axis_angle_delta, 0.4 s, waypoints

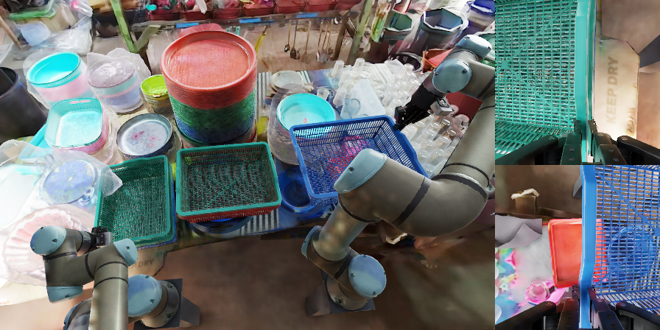R 452 -558 1001, -1 23 -97, -7 97 23, 11. L 192 529 739, 24 -2 -97, -96 -13 -24, 10. Camera -148 14 1702, 57 -3 -82, -7 -100 -2

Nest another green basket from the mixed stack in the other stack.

right position: 0.0 0.0 0.0; rotation: -0.36 -0.93 -0.08 0.1; gripper: 0.0
left position: 0.0 -0.2 -3.3; rotation: -0.13 0.95 0.29 0.3; gripper: 0.0
